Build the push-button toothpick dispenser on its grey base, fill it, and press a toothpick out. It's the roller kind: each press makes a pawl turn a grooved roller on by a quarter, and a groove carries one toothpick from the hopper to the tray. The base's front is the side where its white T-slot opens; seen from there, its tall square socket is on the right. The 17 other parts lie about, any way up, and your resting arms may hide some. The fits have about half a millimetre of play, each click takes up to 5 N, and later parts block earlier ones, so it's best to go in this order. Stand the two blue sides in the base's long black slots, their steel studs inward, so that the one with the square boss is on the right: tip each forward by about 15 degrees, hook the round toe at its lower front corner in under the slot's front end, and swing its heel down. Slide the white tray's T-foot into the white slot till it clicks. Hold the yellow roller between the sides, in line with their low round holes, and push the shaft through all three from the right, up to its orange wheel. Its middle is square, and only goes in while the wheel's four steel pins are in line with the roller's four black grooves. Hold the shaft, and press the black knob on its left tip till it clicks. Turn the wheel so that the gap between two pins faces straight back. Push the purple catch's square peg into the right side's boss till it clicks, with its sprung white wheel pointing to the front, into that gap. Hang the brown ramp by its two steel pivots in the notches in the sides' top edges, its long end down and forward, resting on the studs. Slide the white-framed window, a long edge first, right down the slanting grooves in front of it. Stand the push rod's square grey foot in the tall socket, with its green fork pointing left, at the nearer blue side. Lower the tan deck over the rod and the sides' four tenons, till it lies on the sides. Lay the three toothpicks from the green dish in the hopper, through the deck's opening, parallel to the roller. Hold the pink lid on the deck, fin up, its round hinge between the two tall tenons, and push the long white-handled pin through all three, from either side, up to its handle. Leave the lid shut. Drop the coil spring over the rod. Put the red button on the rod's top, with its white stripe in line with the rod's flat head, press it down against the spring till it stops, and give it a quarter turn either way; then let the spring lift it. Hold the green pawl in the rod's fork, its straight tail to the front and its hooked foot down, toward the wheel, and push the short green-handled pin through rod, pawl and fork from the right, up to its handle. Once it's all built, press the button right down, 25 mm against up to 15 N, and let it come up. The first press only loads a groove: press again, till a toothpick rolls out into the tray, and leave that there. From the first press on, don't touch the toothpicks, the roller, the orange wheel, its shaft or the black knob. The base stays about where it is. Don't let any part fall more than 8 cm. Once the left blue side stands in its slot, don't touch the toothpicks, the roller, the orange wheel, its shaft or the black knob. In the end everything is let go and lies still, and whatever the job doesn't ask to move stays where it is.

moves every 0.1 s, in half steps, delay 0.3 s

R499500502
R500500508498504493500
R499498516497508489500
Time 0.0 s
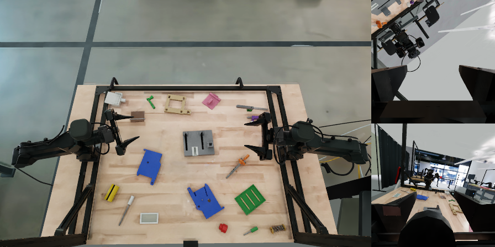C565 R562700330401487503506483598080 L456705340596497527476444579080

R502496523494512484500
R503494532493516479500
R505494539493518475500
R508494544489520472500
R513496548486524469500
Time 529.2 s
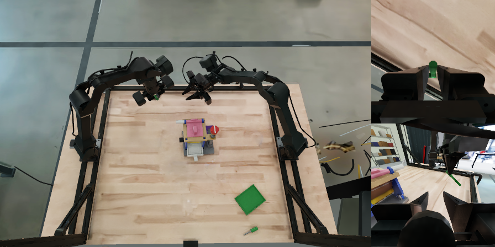C565 R504728389416525452450500587030 L471730387506599509417510445011

L519480491486512463490
L519482491488512461490
L521484493490512462490
L521488491492514462490
L521488491494514463490
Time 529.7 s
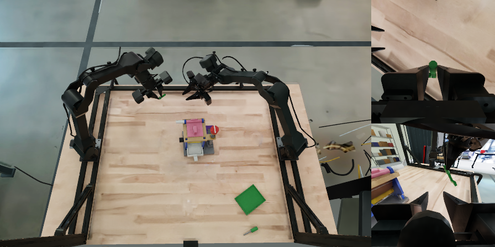C565 R504728389416525452450500587030 L476723384539592490419529448011

L519490491496514463490
L519492493495514465490
L514496494496510476490
L512498495499508481490
L512500493499508481490
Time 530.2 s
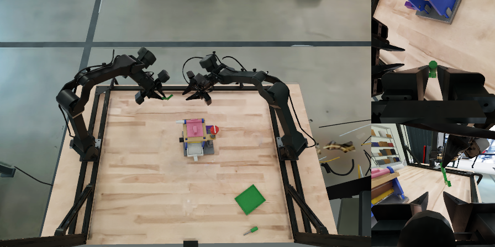C565 R504728389416525452450500587030 L481721382564574479427551454011

L514500496499510481490
L509500496498508485490
L507502496499506489490
L507502498500504492490
L509506498502504492490
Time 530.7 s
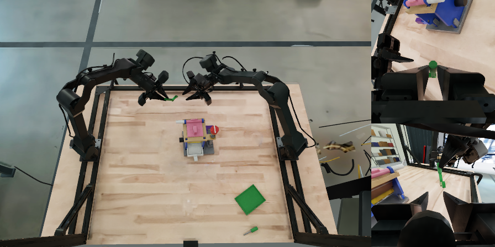C565 R504728389416525452450500587030 L485720381574561473434562459011

L509506498500504494490
L509506496500504494490
L507504496500504494490
L507504498500504494490
L507504496500506494490
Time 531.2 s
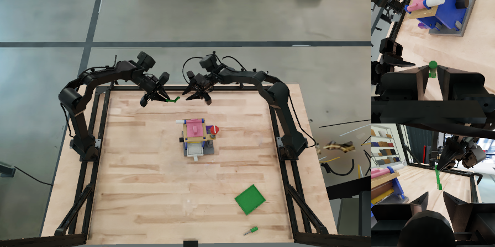C565 R504728389416525452450500587030 L486722380577556470436567461011

L507504496500506494490
L509504496500504492490
L507502498500502494490
hold
hold
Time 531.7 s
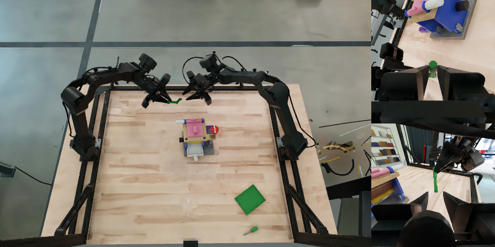C565 R504728389416525452450500587030 L488723379579552466439570463011

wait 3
R495500496
R490500491
R492502491
R491504493
R491506493
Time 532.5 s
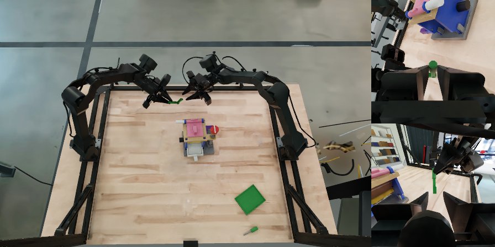C565 R503728389416525452450500587030 L489723379580550466440571464011

R495504496
R497504497498500501500
R495504496
R493504496
R491504493
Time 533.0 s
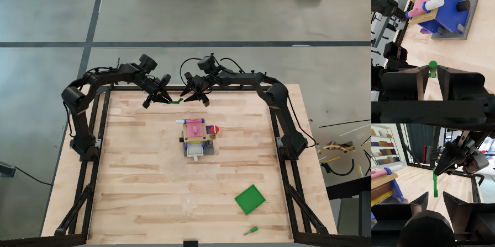C565 R501728387416525452450499587030 L489723379580550466440571464011

R491504493
R491502495
R491504495
R491502495
R493502496
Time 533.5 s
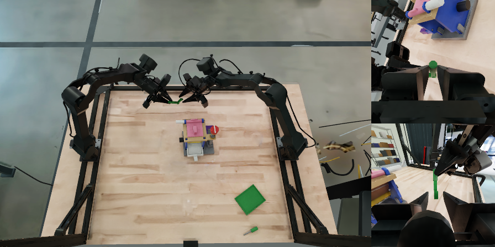C565 R499729386416524452450500587030 L489723379580550466440571464011

R497502497
hold
R500502500500500500470
R500502500500500500470
R500502500501500498482
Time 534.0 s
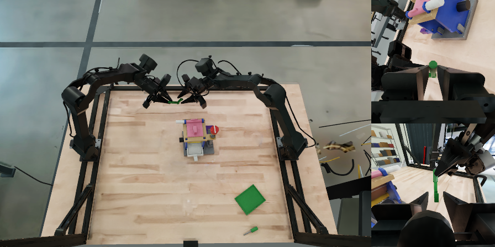C565 R498729385416524452450500587030 L489723379580550466440571464011

R500500500500500500493
R500502500500500500493
R500502500500500500493
hold
hold
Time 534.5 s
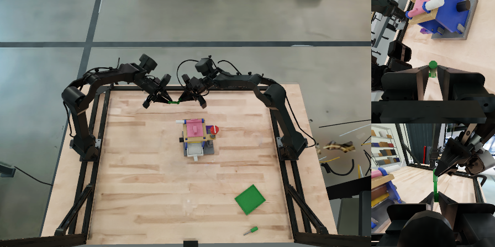C565 R498729385416524452450500587008 L489723379580550466440571464011

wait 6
L500500500500500500514
L499502502502500501510
L500500500500500500508
hold
hold
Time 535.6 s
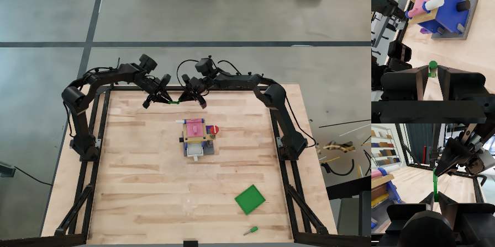C565 R498730385416524452450500587008 L489723379580550466440571464016

hold
L491494504
L481488507
L479488509
L481486509
L478486510
L478486510
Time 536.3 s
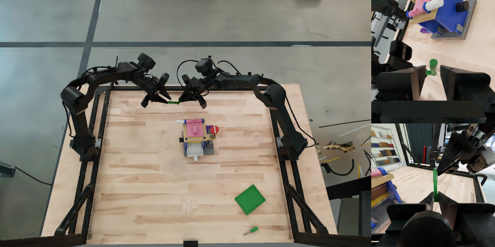C565 R498730385416524452450500587008 L486722380580550466440571463020

L484484504517500507500
L490480497532500513500
L495482495539500515500
L495486495538500513500
L497488495538500513500
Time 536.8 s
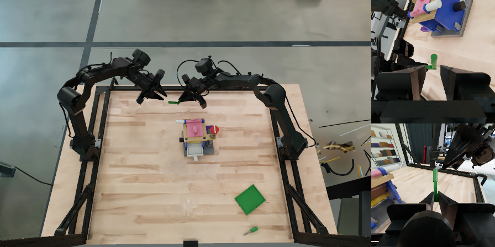C565 R498730385416524452450500587008 L482718381578554469438572468020

L500490494538500513500
L500490494538500511500
L500490494541500510500
L499490496541498508500
L500488494540498507500
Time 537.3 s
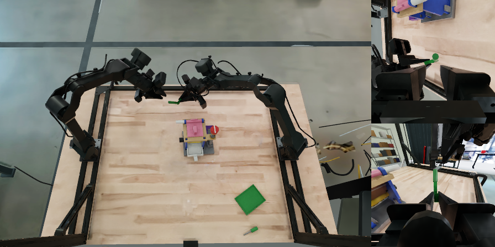C565 R498730385416524452450500587008 L481715380571570490429570493020

L500488494540496507500
L502488492540496505500
L502490494541496503505
L502488494539496501505
L502486494540494499500
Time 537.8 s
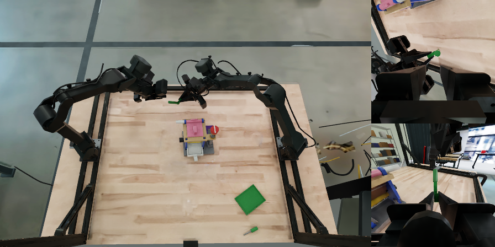C565 R498730385416524452450500587008 L481712378566574516425564517020

L502488492540492499500
L502484494540490497500
L502486494539488495500
L502486492538488492500
L502486492536486490500
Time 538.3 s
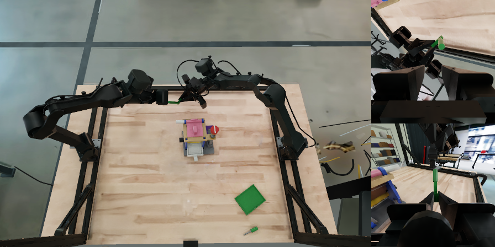C565 R498730385416524452450500587008 L482710377565565540424555533025

L505486491535484487500
L504486493533482487500
L504484495532478484500
L504488495528476483500
R500488500 L502492499518482487500
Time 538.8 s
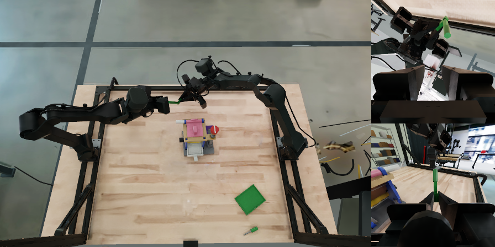C565 R498730385416524452450500587008 L484706375562539567423548543025

R502476501 L504496499510488495500
R504468501 L503498503505492495500
R506468502 L504498501505492495500
R504472501 L503498503505492495500
R504472501 L502500501505492495500
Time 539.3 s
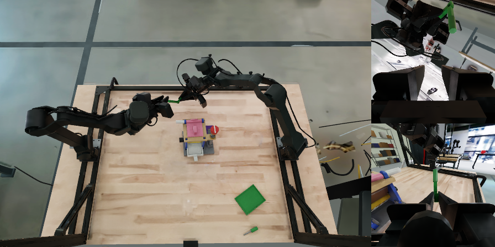C565 R498727385416524452450500587008 L485703374555520581422548540025

R504476501 L501498502504492495500
R502480501 L502500501503494497500
R500480500
R500480500
R501482498
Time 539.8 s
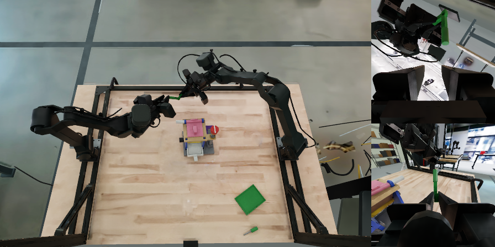C565 R499720385416524452450500587008 L485703375550514586422550537025

R498484499
R498486499
R500488500
R501490498
R499488498
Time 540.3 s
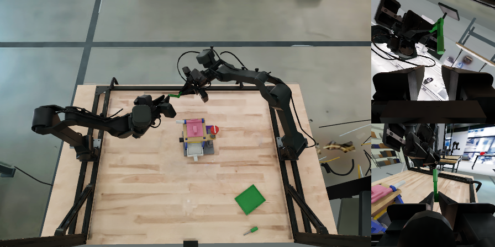C565 R499716386416524452450500587008 L486703375549513586422550537025

R498488499
R500490500
R501490498
R498490499
R498488499
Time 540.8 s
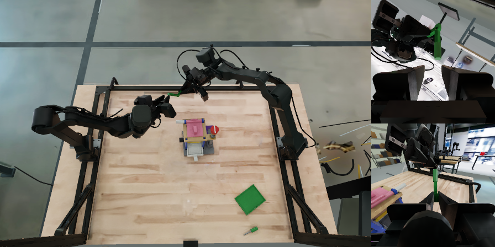C565 R498713385416524452450500587008 L486703375549513586422550537025

R499488498
R501490498
R499492498
R500494500
hold
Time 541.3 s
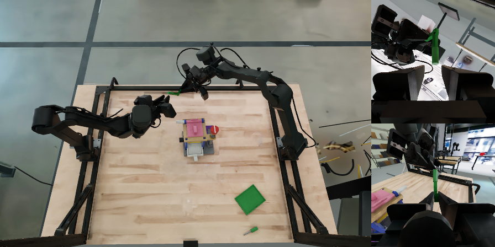C565 R498711385416524452450500587008 L486703375549513586422550537025

hold
hold
L505500510
L512504518
L510502515
L507502510
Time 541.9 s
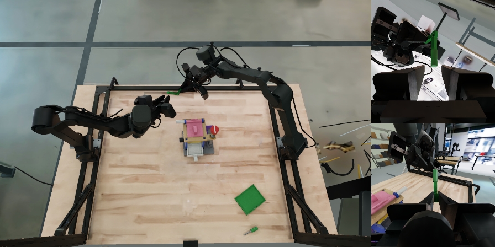C565 R498710385416524452450500587008 L486703375549513586422550537025

L507500510
L507500510
L505500510
L504502509
L504502507
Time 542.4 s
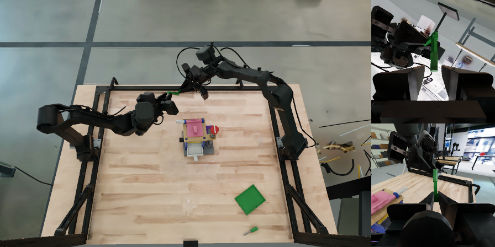C565 R498710385416524452450500587008 L488704379549513586422550537025

L504500507
L504500507
L503500503
hold
L502500501500500500474
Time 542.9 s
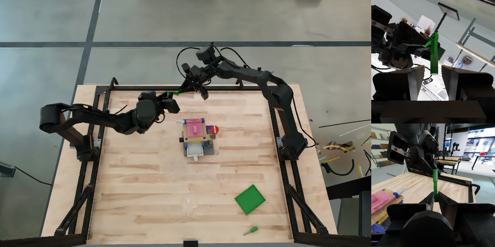C565 R498710385416524452450500587008 L489704381549514586422550537025

L500498500500500500474
L500498500500500500486
L500498500500500500489
L500500500500500500489
L500500500500500500489
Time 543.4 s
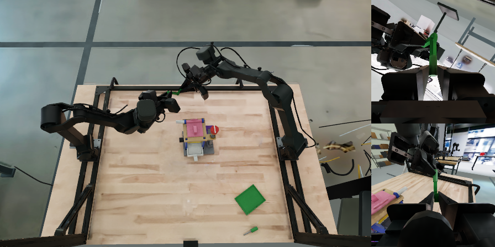C565 R498710385416524452450500587008 L489704381548514586421550536011

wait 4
R500500500500500500514
R500500500500500500510
R500500500500500500508
hold
hold
hold
R505498504
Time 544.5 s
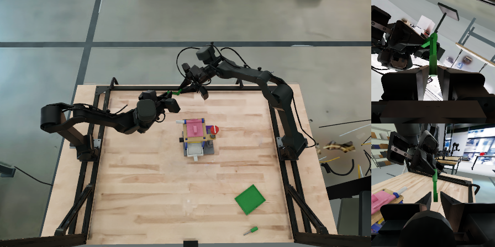C565 R498710385416524452450500587017 L489704381549514586422550536011

R509496507
R510496507
R510494507
R511496505
R509496505
R507498504
R507496504
